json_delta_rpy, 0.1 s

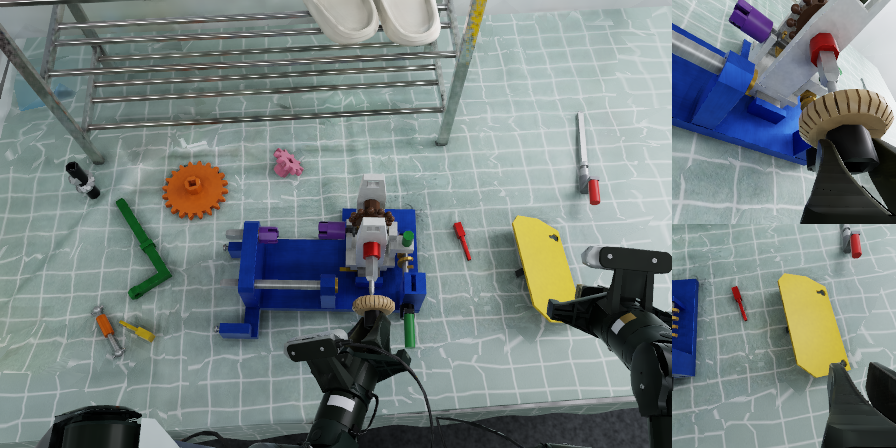R 204 -333 207, 59 -12 -79, -17 -99 3, 19. L 198 -57 125, 85 -36 -39, -6 -80 60, 26. Camera -8 -1 899, 43 -1 -90, -5 -100 -1

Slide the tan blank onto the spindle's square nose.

{"left": {"position": {"x": 2.5, "y": -0.8, "z": -0.3}, "grip": 0.26}}
